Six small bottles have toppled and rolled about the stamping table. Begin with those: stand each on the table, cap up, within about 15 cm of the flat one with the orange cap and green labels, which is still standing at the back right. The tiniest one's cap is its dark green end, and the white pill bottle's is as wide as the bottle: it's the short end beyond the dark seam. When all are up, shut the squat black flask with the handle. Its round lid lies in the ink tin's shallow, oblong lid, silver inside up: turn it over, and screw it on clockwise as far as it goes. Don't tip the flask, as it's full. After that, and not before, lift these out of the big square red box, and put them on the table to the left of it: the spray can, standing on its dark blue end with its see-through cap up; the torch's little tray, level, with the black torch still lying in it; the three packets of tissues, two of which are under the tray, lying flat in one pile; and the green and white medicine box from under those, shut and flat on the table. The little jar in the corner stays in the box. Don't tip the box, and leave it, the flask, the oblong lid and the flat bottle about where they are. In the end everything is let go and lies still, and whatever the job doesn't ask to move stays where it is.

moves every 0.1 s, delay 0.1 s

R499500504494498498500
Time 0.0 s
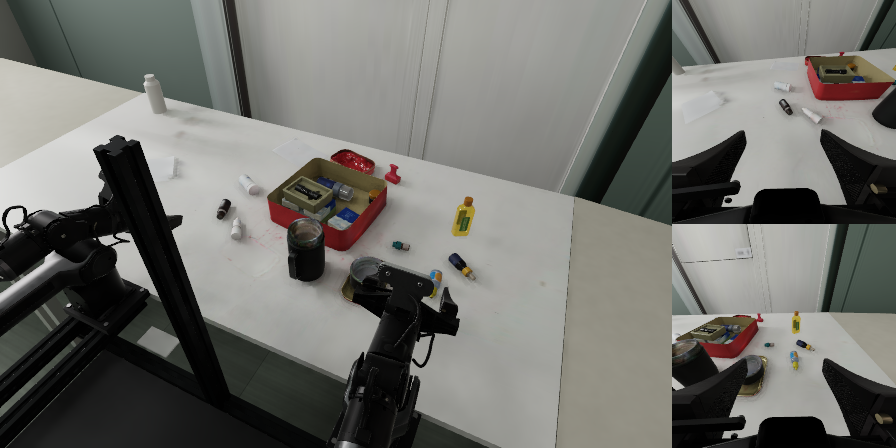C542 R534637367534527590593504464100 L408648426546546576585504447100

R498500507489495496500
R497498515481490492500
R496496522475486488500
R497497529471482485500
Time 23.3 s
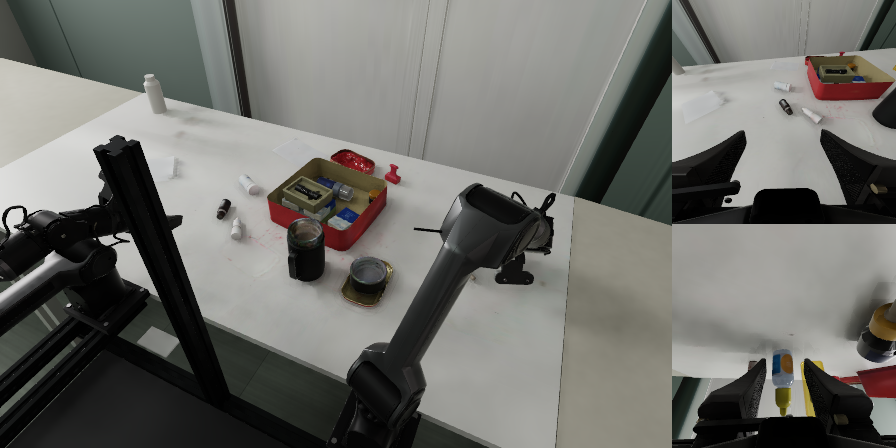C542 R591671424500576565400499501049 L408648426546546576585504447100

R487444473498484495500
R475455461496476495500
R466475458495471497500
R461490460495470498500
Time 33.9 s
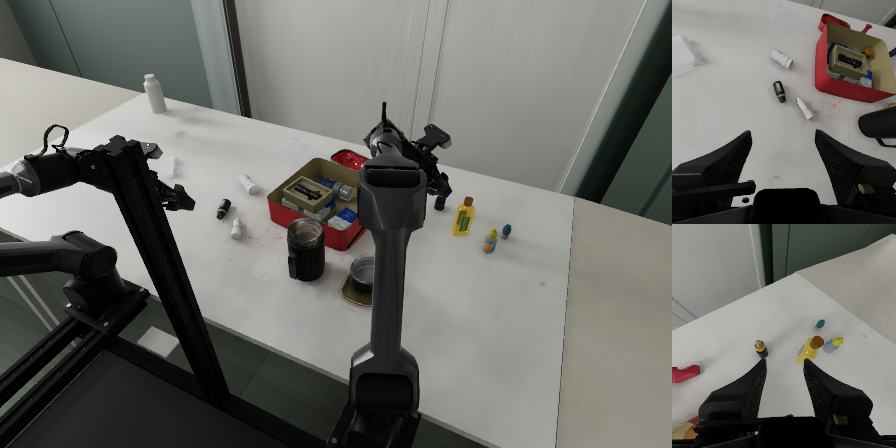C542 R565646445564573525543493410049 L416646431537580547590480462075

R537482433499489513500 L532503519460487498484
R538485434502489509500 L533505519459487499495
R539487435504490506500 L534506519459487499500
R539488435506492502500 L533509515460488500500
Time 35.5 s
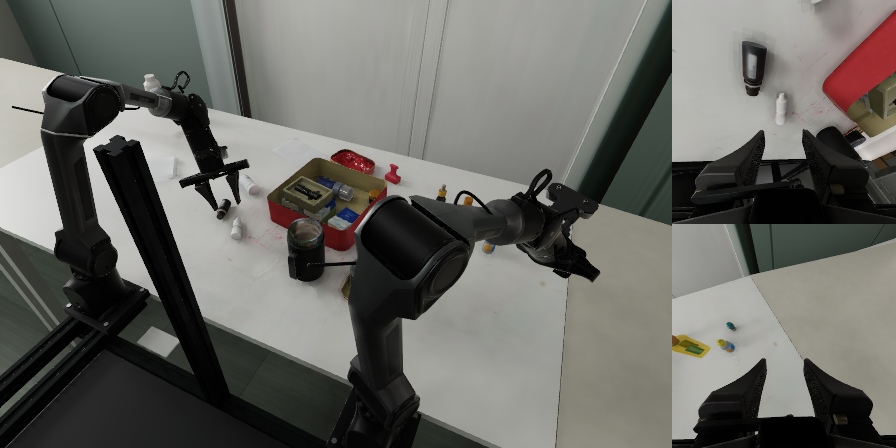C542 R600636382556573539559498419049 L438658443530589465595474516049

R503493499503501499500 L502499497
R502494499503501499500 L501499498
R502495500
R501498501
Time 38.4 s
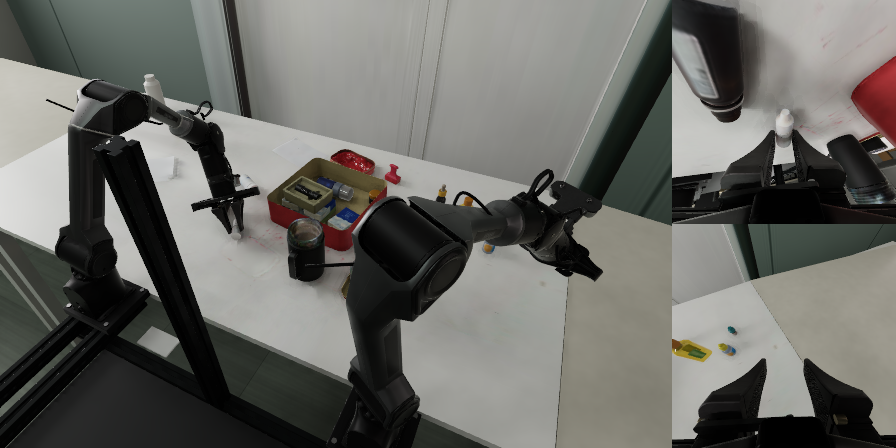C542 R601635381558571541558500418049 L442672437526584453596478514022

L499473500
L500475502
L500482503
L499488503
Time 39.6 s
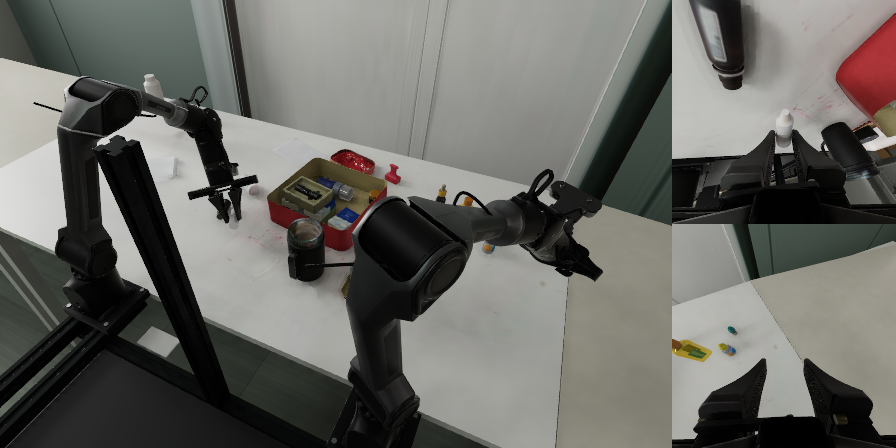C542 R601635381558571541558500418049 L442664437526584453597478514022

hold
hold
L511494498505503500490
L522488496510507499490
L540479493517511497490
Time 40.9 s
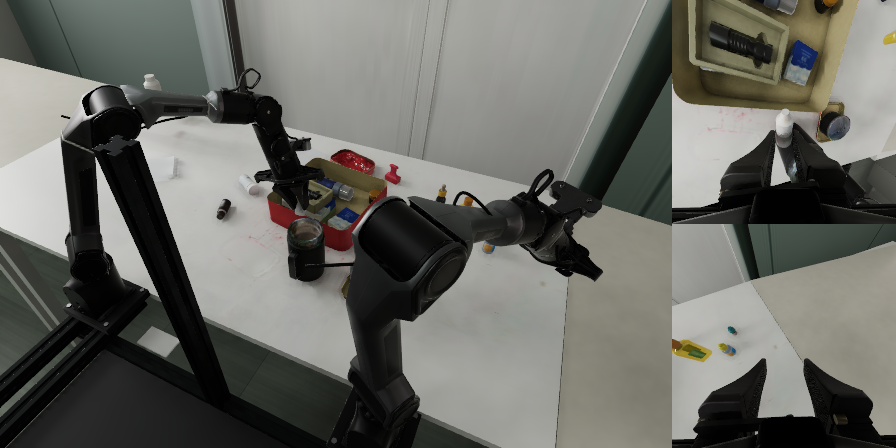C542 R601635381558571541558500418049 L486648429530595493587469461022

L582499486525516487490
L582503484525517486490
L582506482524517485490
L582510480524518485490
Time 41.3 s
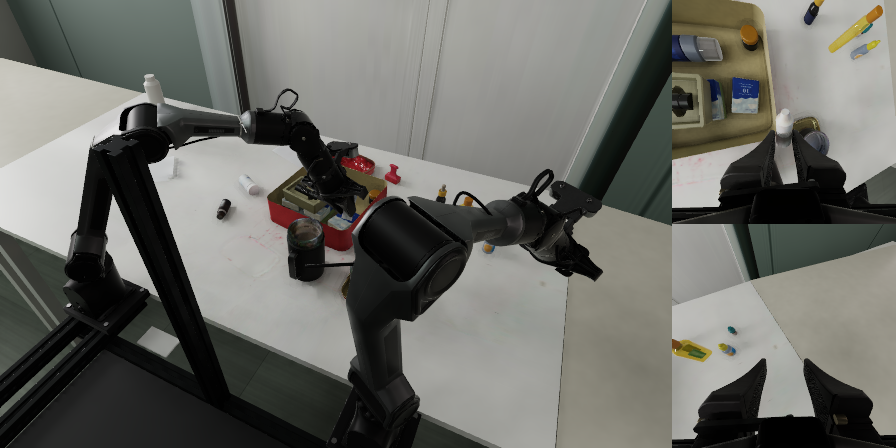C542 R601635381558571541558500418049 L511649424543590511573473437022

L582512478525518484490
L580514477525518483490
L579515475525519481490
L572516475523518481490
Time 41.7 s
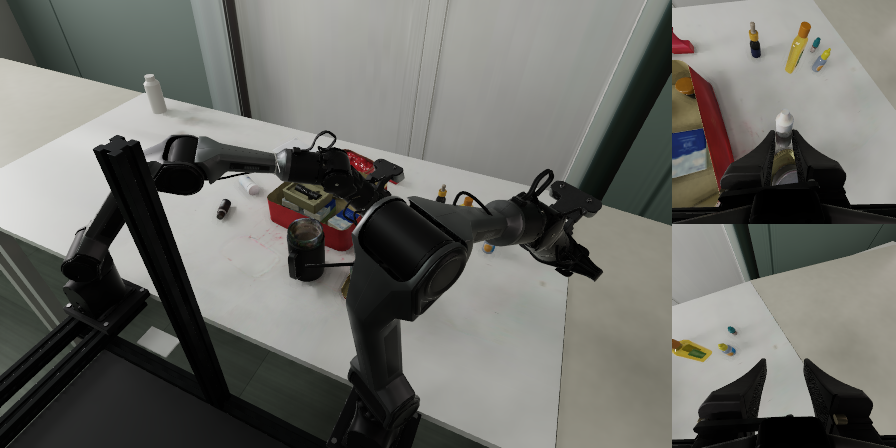C542 R601635381558571541558500418049 L537655417560577523554483417022

L567517475521518481490
L556519477518516482490
L548521479516515483490
L532524484510511488490
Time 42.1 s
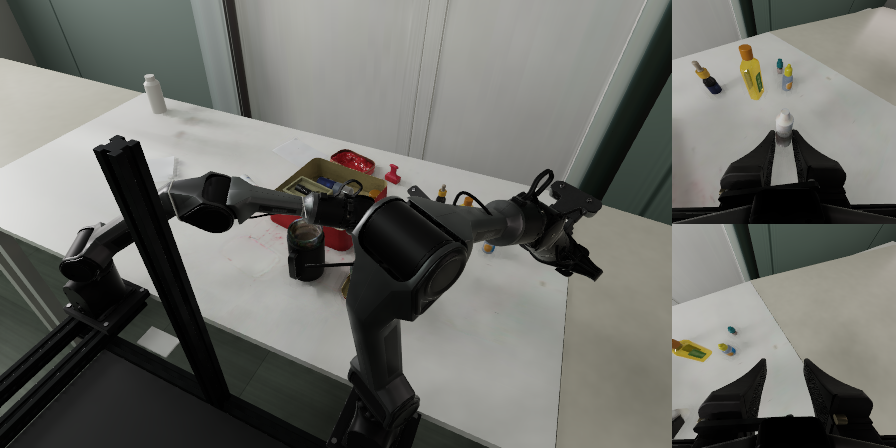C542 R601635381558571541558500418049 L557663411576559526535495407022

L519526488506508492490
L510522491502505495490
L507517493500503496490
L506511493500503497490
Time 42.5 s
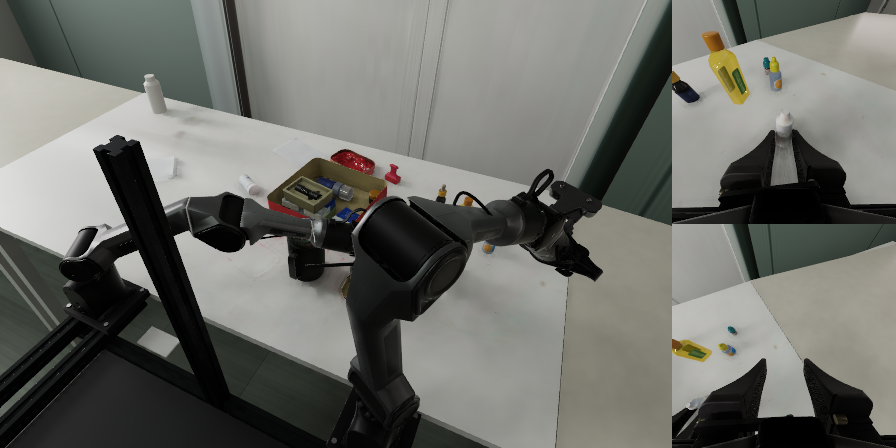C542 R601635381558571541558500418049 L562673410582552525529500404022

L505508493500503497490
L503505493500503498490
L502502493
L502502492499503500524
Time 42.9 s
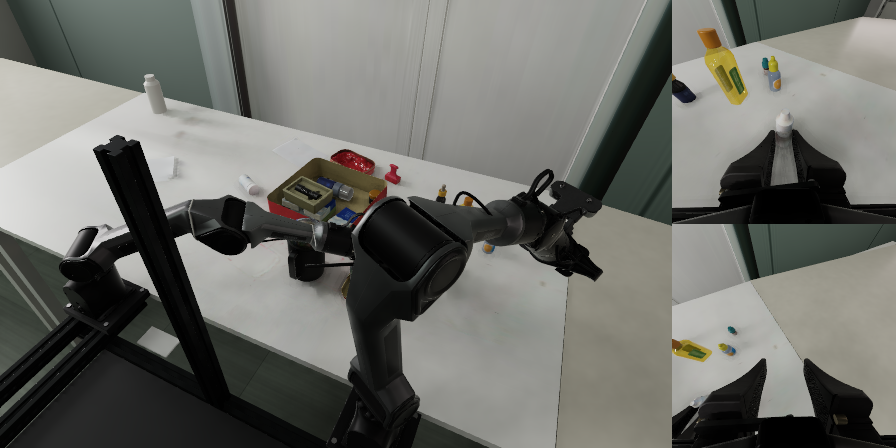C542 R601635381558571541558500418049 L563673410583550525529500404022

L502503493499503500524
L502502493499502500518
L502501494
L502501495
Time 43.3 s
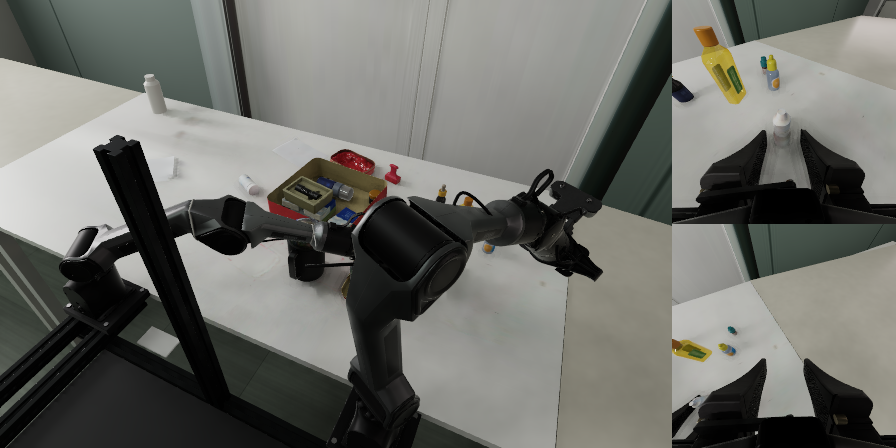C542 R601635381558571541558500418049 L563673409583550524528499404044

L501503494
L501503495
L501502495
L501502496
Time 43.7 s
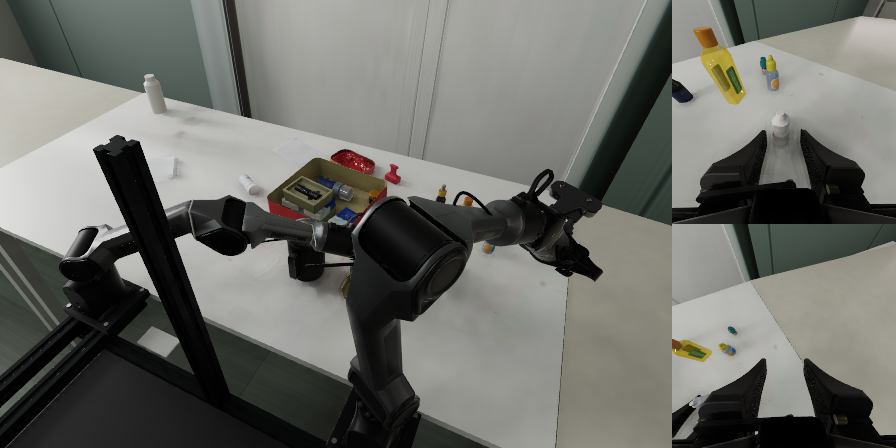C542 R601635381558571541558500418049 L563674409583550524528499404044

L501501497
hold
hold
hold
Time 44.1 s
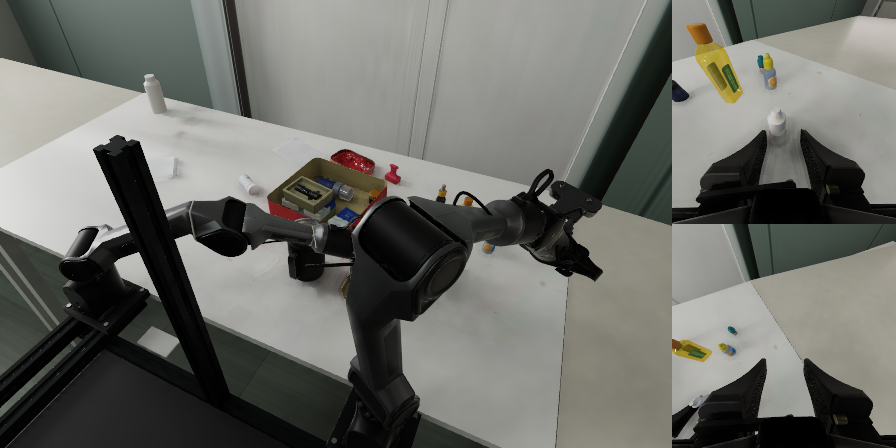C542 R601635381558571541558500418049 L563674408583550523527499404044

hold
L495493499
L490487498
L477472498500498500500
L468456499500496500500
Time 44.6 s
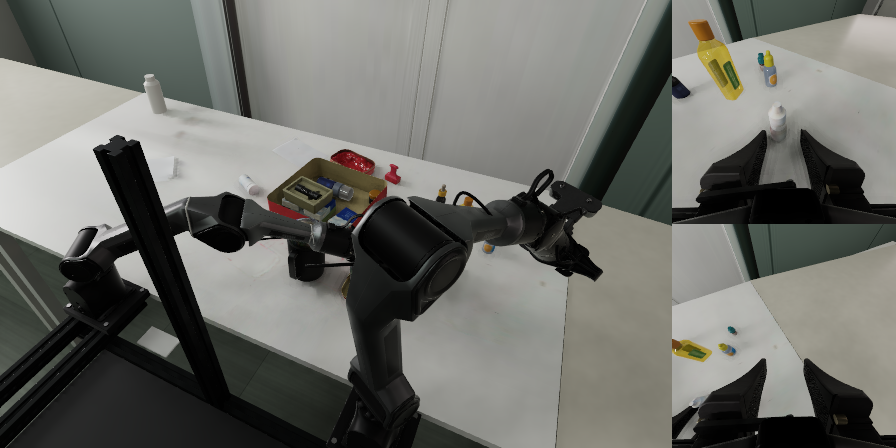C542 R601635381558571541558500418049 L561674408582552523528499404044

L455453515498485502500
L445457530496475504500
L436469546495466506500
L431479555494462507500
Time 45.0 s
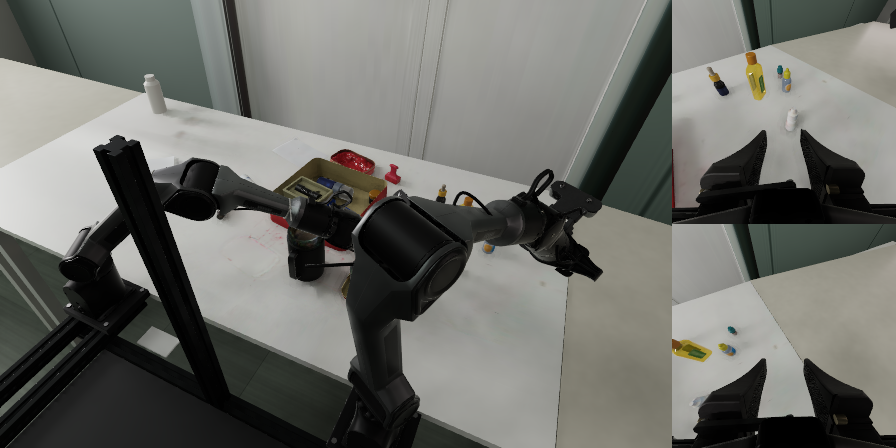C542 R601635381558571541558500418049 L548659411577554534542497409044

L429486557493461507514
L428489558492460507514
L425492560492460507506
L423495559492460506500
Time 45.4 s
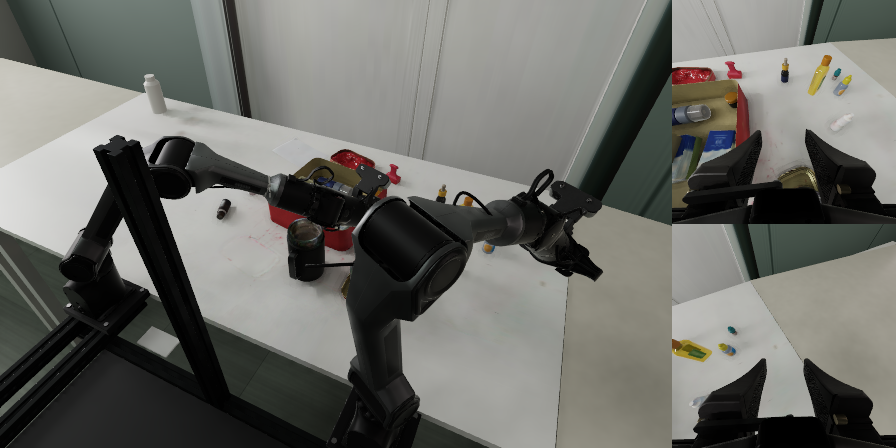C542 R601635381558571541558500418049 L528653427554562556574495433058

L421498557492460506500
L421500554492460505500
L420500552491460505500
L419501550491461504500
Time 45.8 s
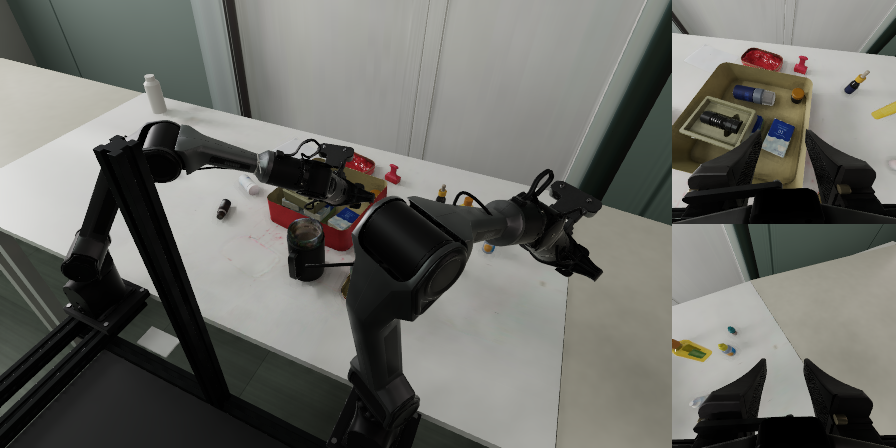C542 R601635381558571541558500418049 L505651444524570567595495471058

L418501547490461503500
L417501545490461502500
L417501543489462501500
L417502541489462500500
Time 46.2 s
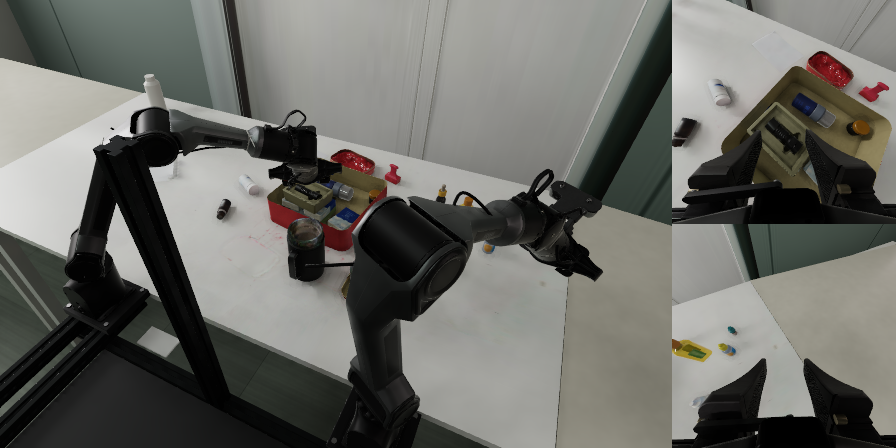C542 R601635381558571541558500418049 L482651460496577563599495513058

L420505537489464499500
L424506534490466499500
L436511527492472499500
L446515522493477499500
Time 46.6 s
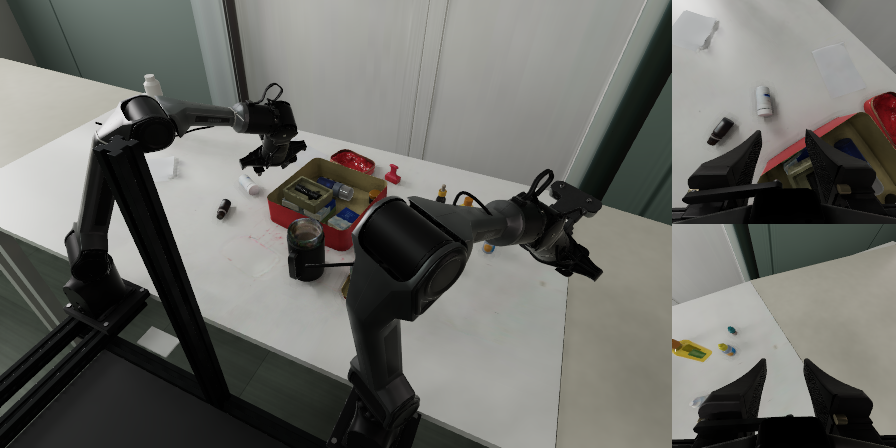C542 R601635381558571541558500418049 L459652474476584549587496550058

L464519514495486500500
L477523507497492502500
L487519502498496502500
L492513500499498502500
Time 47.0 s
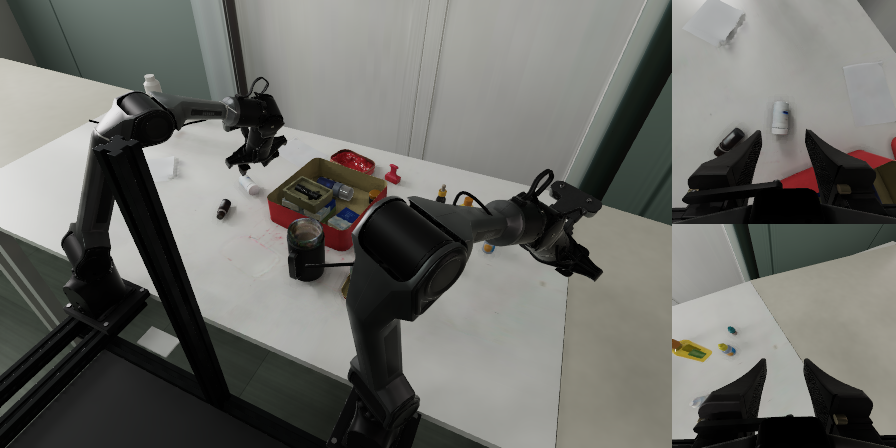C542 R601635381558571541558500418049 L449657479471586541578497562058

L492507500
L492504499499498502500
L492504499499498503500
L491504499499498503500
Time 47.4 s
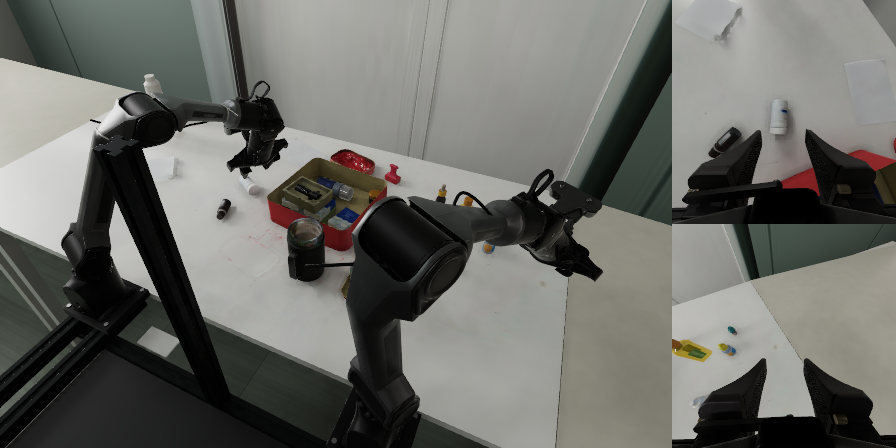C542 R601635381558571541558500418049 L449658480472587541578496562058

L492504499499498503500
L493502500
L495501500
L497500500
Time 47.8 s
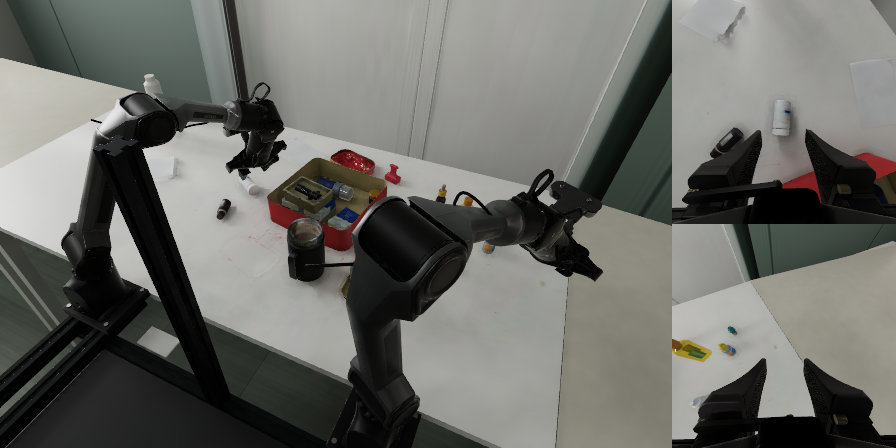C542 R601635381558571541558500418049 L448659479470587540577498563058

hold
hold
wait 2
L498511503500502500500
L495523507500504500500
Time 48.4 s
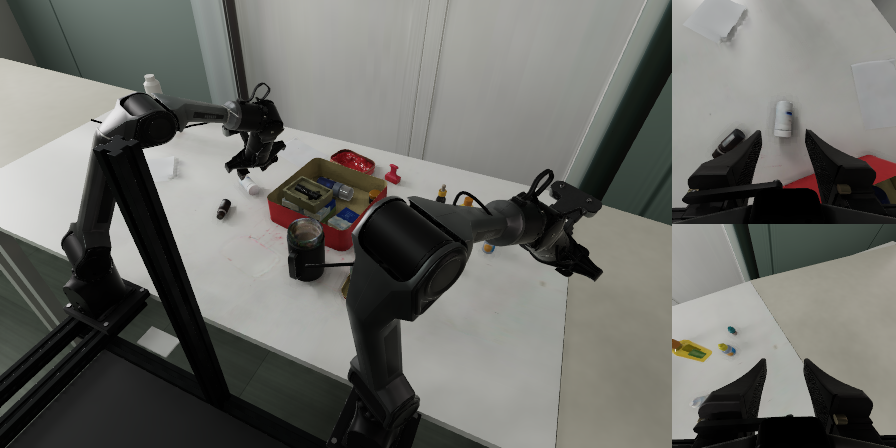C542 R601635381558571541558500418049 L447660479469586540577499563058

L495532510500505499500
L496535511500505499500
L499530510501503498500
L500524509
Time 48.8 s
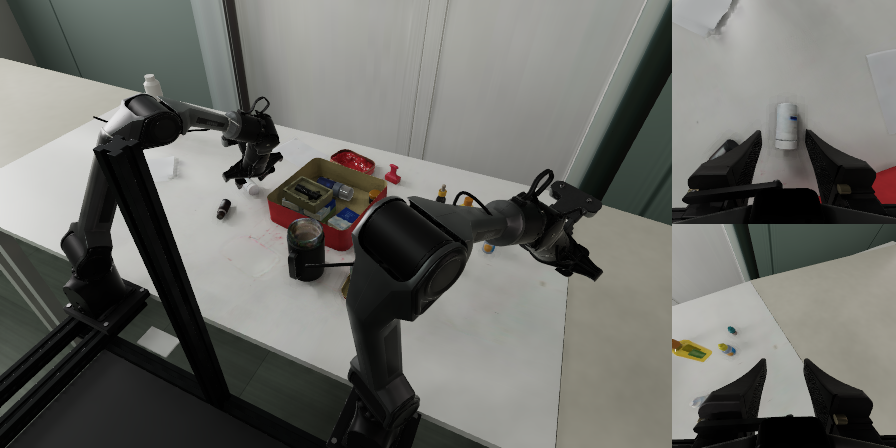C542 R601635381558571541558500418049 L444670481469586540580501560058

L501516507
L502512506
L502506504
L503503502
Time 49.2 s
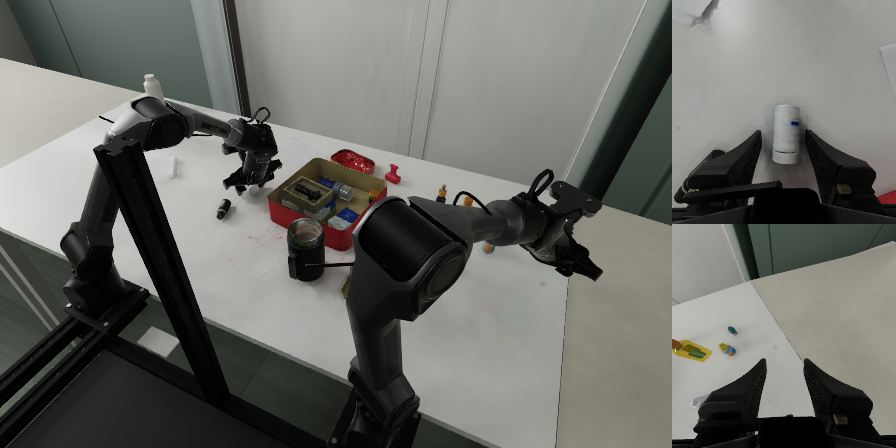C542 R601635381558571541558500418049 L443675483470586540580500560058

L503501501
L503500501
L503500502500501499460
L504500502500501499460
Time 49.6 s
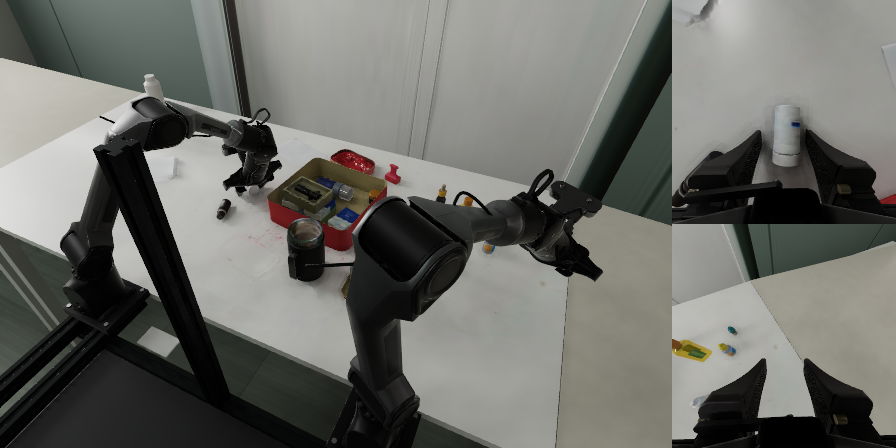C542 R601635381558571541558500418049 L443676483470586540580500560050

L503500501500501499460
L503499501501501499469
L503499501501501499469
L502499501500501499469
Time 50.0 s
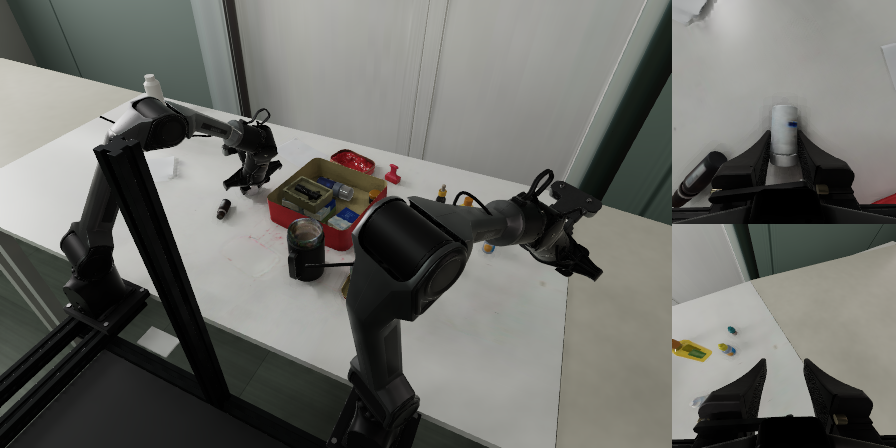C542 R601635381558571541558500418049 L443676483470586541580499560032

L501492500
L501485500
L500478500
L500472499
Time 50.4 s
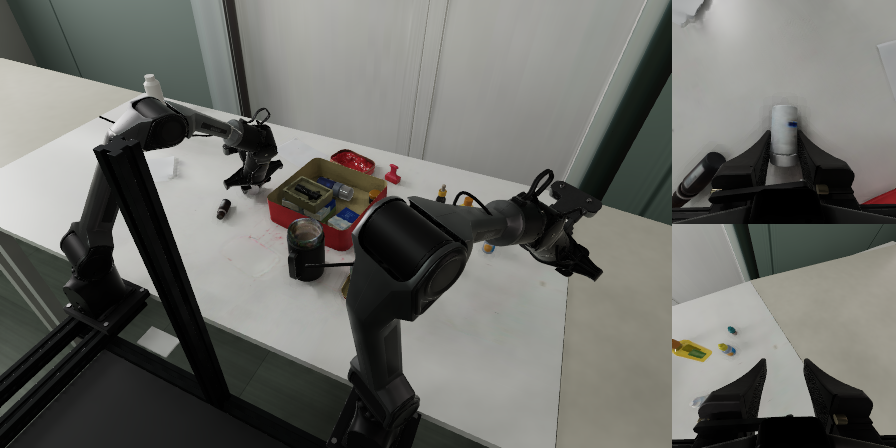C542 R601635381558571541558500418049 L444675483471587541581499559032

L499472499
L498475499
L498483499
L498488499
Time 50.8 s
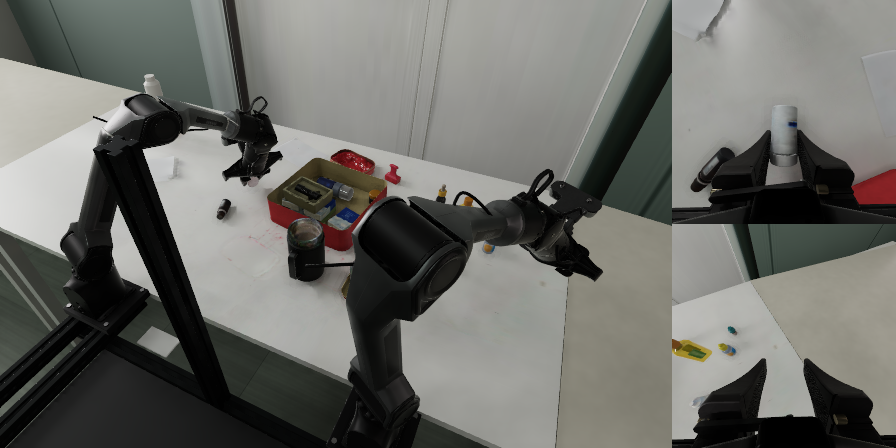C542 R601635381558571541558500418049 L444669484471586541581499558032

L499492499
L499493499
L499493499
L499493499
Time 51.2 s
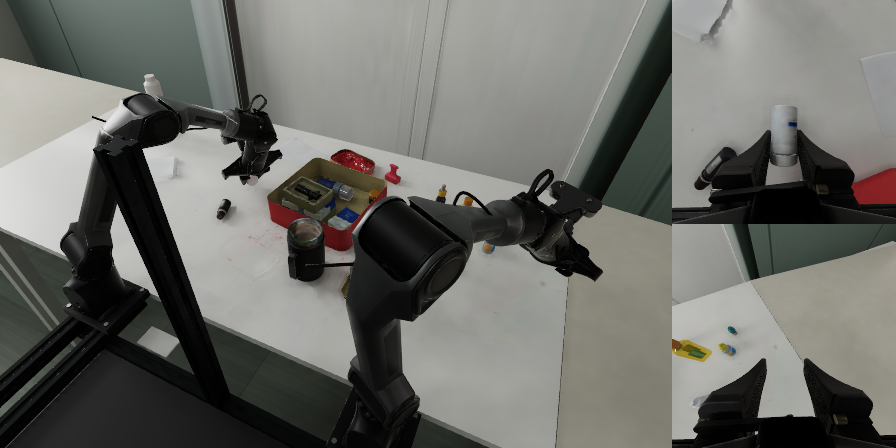C542 R601635381558571541558500418049 L444668484471586541581499559032

L499494499
L499496500
L500498500
hold
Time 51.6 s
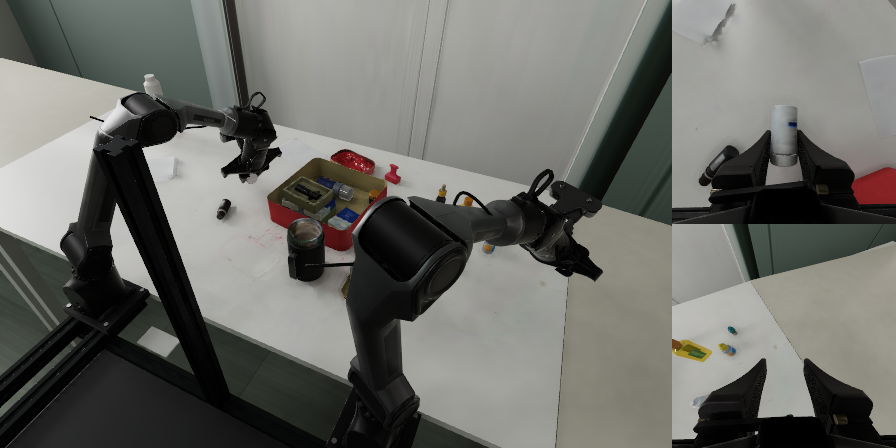C542 R601635381558571541558500418049 L443666483471587541580499559032

hold
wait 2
L510493495500499497490
L519487490499497494490
L534477481497496488490
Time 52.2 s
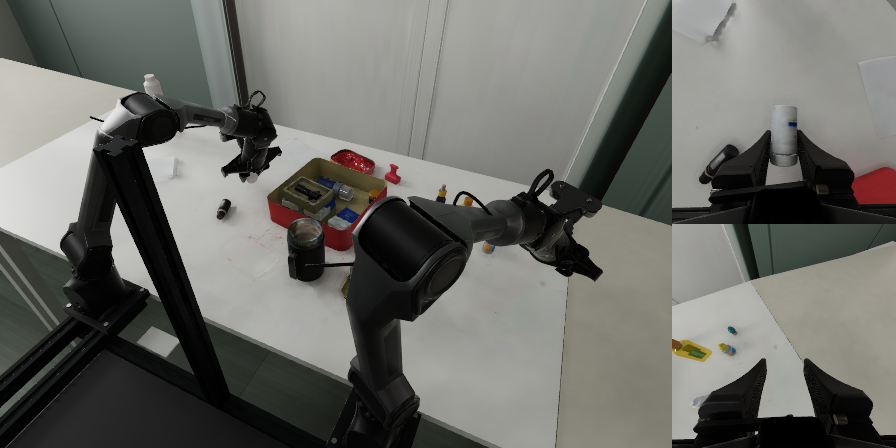C542 R601635381558571541558500418049 L444665483472587540580498560032

L546471474495496484490
L557468466493496481490
L562468462492496479490
L565473458490497477490
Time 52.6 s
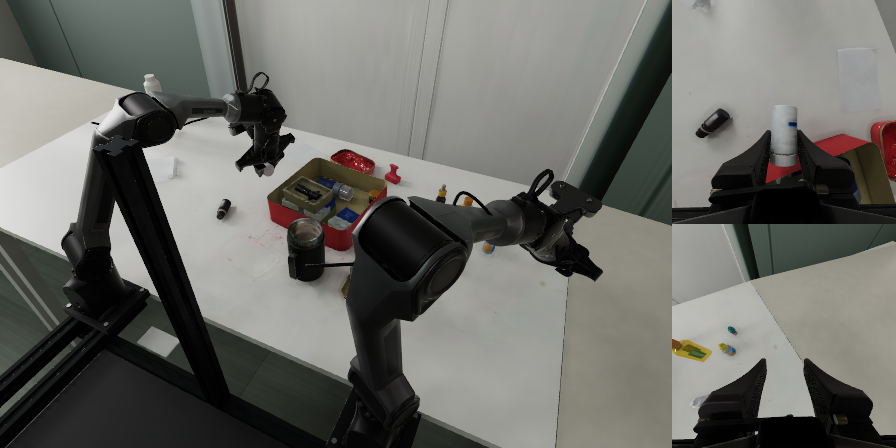C542 R601635381558571541558500418049 L459655476486593535575487565032

L567478457489497476490
L569483455487497476490
L570487455487497476490
L571494454485498477490
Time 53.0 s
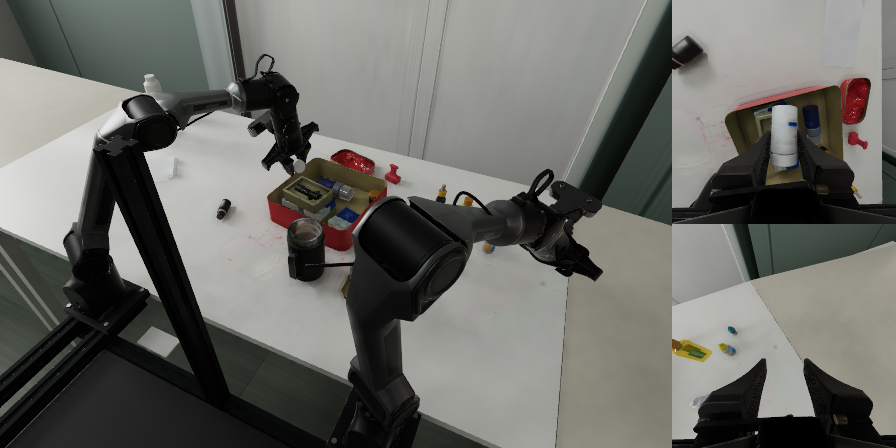C542 R601635381558571541558500418049 L481645463511596524567475570032

L571499453484498477490
L572501453483498477490
L574500454483498476490
L574500454482497476490
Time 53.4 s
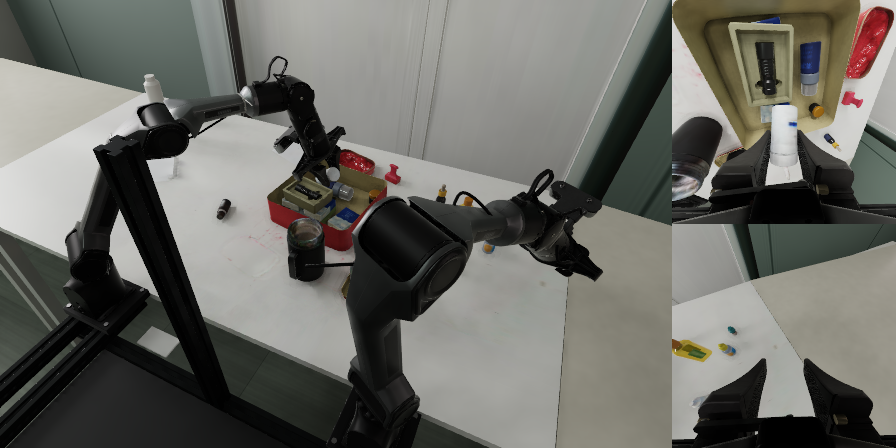C542 R601635381558571541558500418049 L503643449535593508559472576032

L574500454482497476490
L573502454481496477490
L573504454480496477490
L571508456478495477490
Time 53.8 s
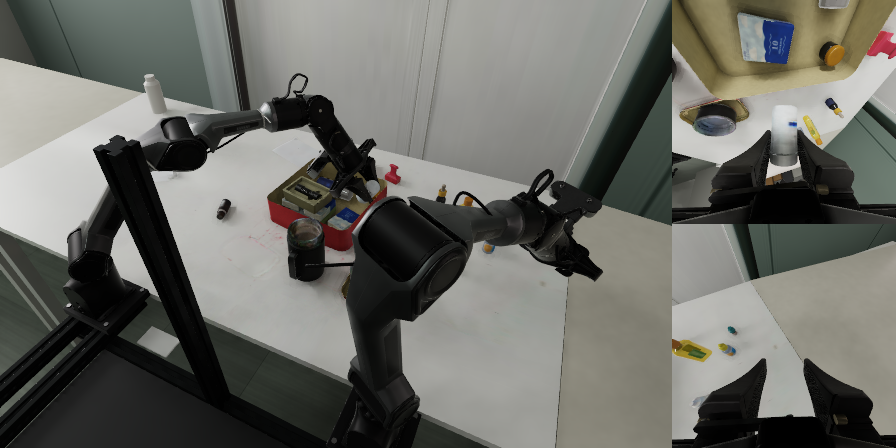C542 R601635381558571541558500418049 L526643434557582492549473583032

L570511457477494478490
L563518463477492480490
L555524468476492482490
L539533480479494487490
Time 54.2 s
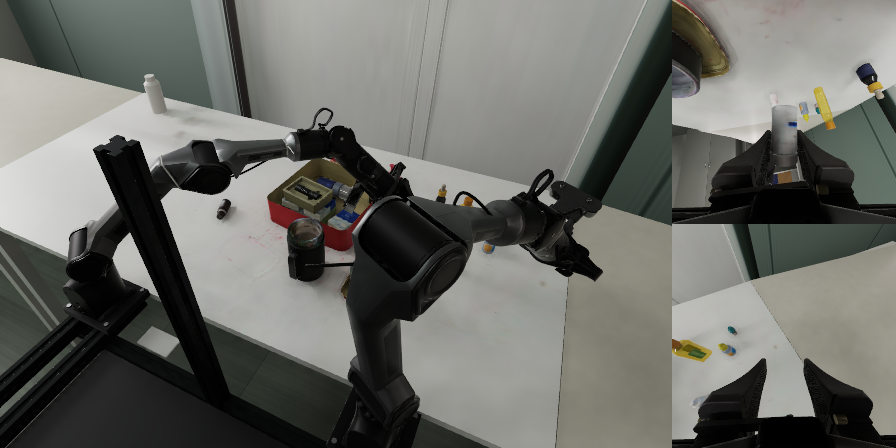C542 R601635381558571541558500418049 L547648421575563479539485591032

L525539491482495491490
L513538499489497495490
L508534502494498497490
L504528503498498499490
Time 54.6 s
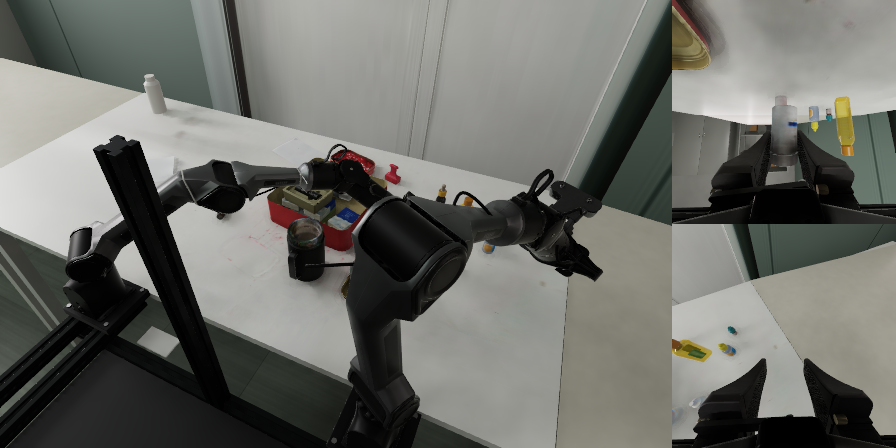C542 R601635381558571541558500418049 L554660416581551471535499594032

L503523504
L502518504
L501516503
L501511503
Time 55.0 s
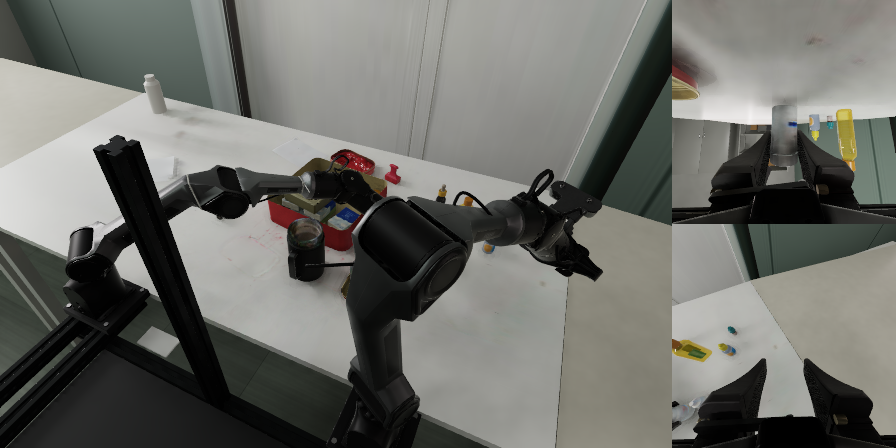C542 R601635381558571541558500418049 L555665417581550471535499594032

L500506503
L500505502499498501524
L500505502499498500524
L500505502499498500519
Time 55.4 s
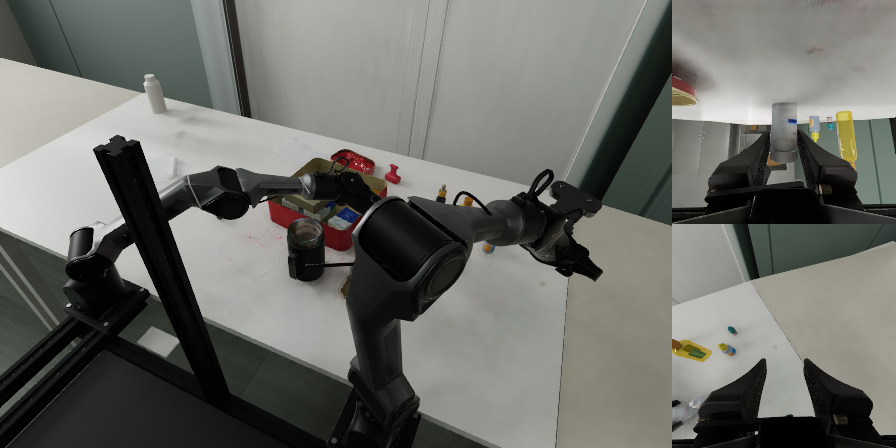C542 R601635381558571541558500418049 L555666417582550471534499594044

L500505503
L501503503
L501503503
L501503503
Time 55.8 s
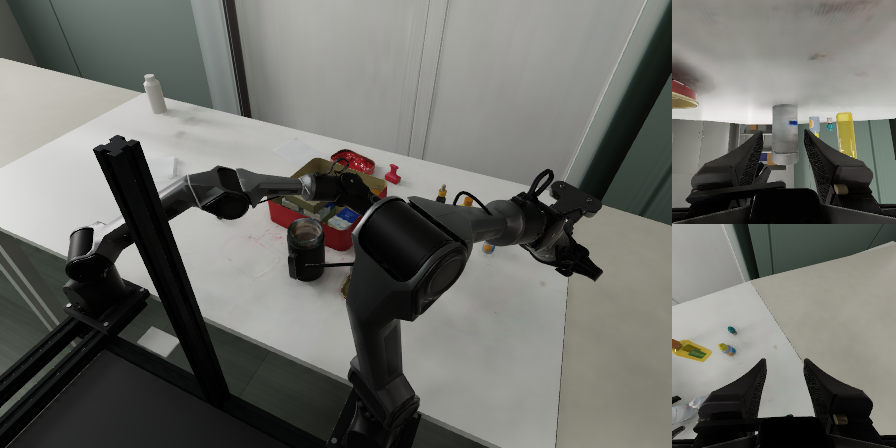C542 R601635381558571541558500418049 L555666417582550471534499594054

L500503502
L500503501
L499503500
L500502500
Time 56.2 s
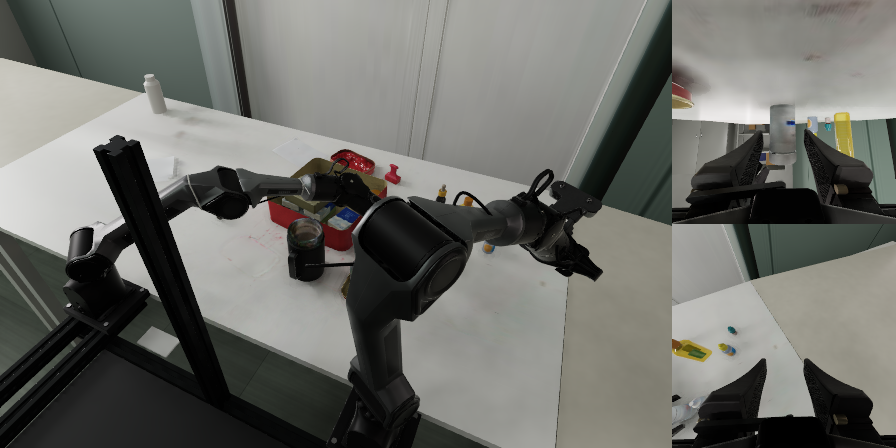C542 R601635381558571541558500418049 L555666417582549472533499594054

hold
hold
hold
R487501507499498501500 L500485500
R474502514498495503500 L499471499
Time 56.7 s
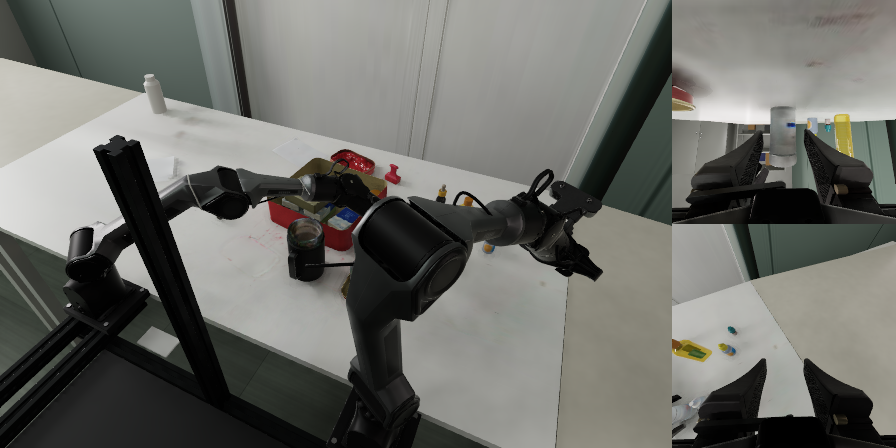C542 R601635381558571541558500418049 L555667417582550472532500595054

R453503524496490505500 L489451503507502502500
R438504531494486507500 L480433506513504503500
R429505533493485507500 L459440517522508506500
R426506532493485507500 L442458527528510509500
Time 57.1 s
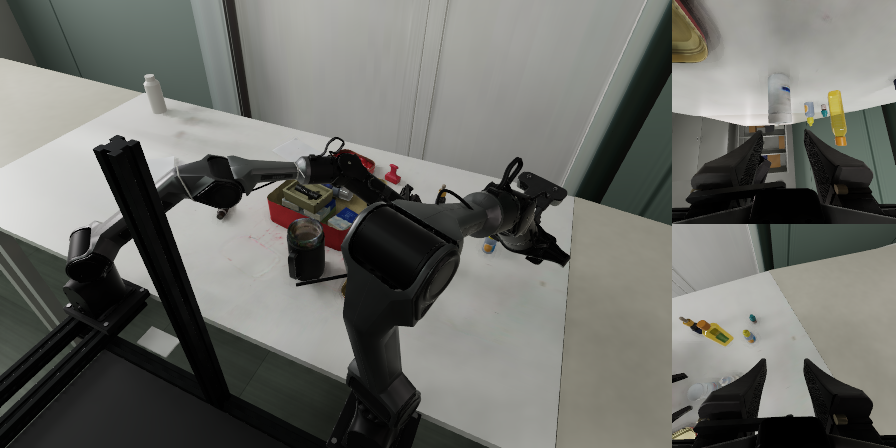C542 R586636390549575544567500426049 L552652419581553475534493594054

R426505531493486506500 L430481534530512511500
R426505530493486505500 L426493537531514512500
R427504530494486504500 L425498537530515511500
R428501530495487502500 L425498536529515511500
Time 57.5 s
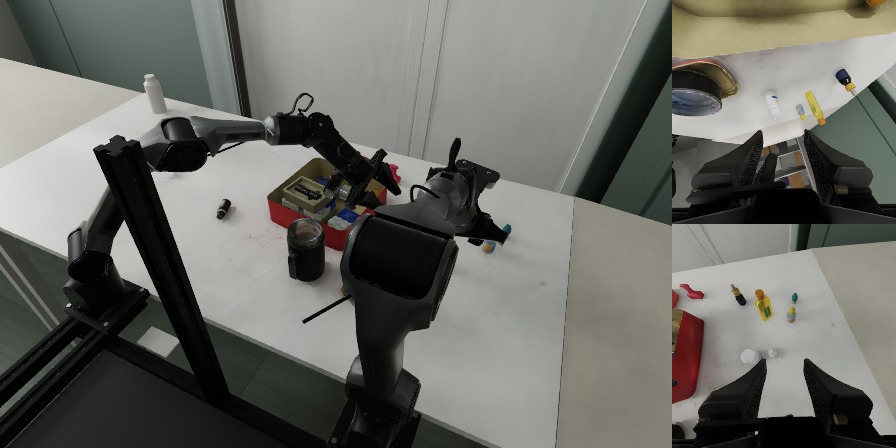C542 R561638402535582546579501439049 L530643430571568484548470582054

R428501531495488501500 L424498535529515510500
R428503530495488500500 L424498535528515509500
R428503529496489499500 L424498535528515509500
R428503528498490498500 L425498536528514509500
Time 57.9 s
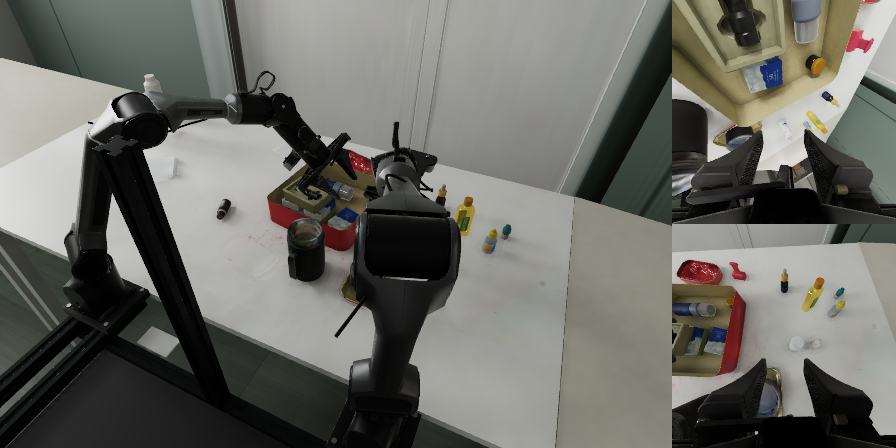C542 R536639413526584547588500453049 L505642442562579495564454562054

R428503527499491497500 L426497536529513510500
R428503527500491496500 L426497537529513510500
R428503526502491496500 L426497537528513511500
R428503525503492495500 L425497537528512512500
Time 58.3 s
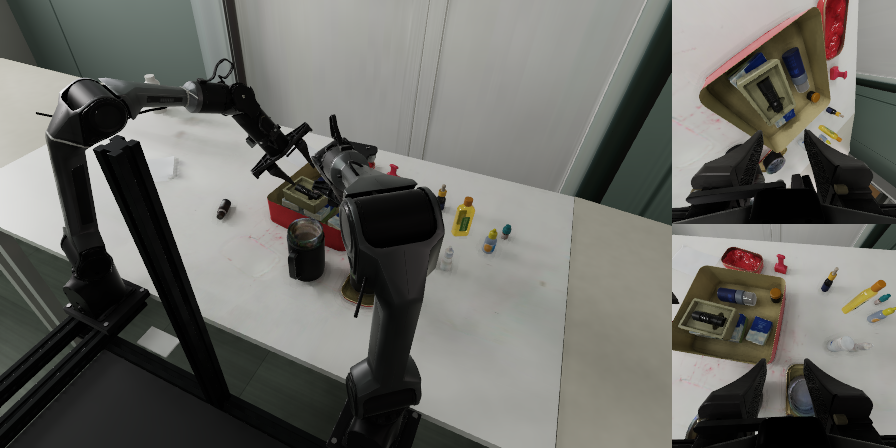C542 R511641422521584550593498464049 L480641453554584511576446537054

R427504525505493495500 L425497536528512513500
R427504524506494495500 L425496535528511515500
R427504523508494495500 L425495535528511516500
R427504523510494495500 L424495535528510517500
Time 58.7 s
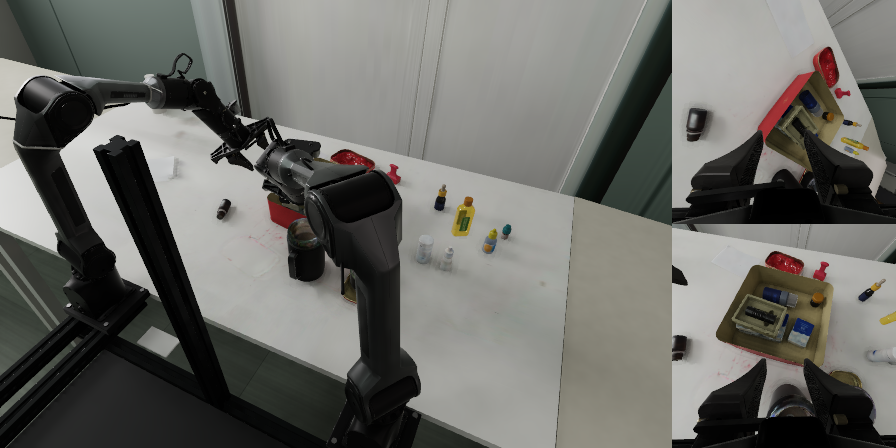C542 R485644431519580556596496474049 L455640465545584529586450512054

R427505522512494496500 L424494534527509519500
R427505522513495497500 L424493534527508521500
R428507521514495497500 L427492532525507522500
R428508521515495498500 L429492530524507522500
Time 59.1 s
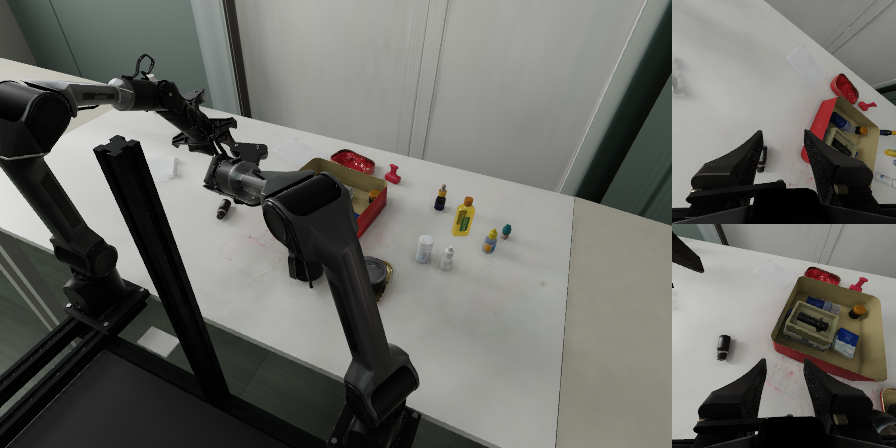C542 R459647439515572567598496482049 L430639477532581550594467493054

R431509521516495499500 L439492525520506520500
R435511520517495500500 L448493521517505519500
R448513520515497500500 L462493516513503515500
R459515519513498500500 L470494512510502512500
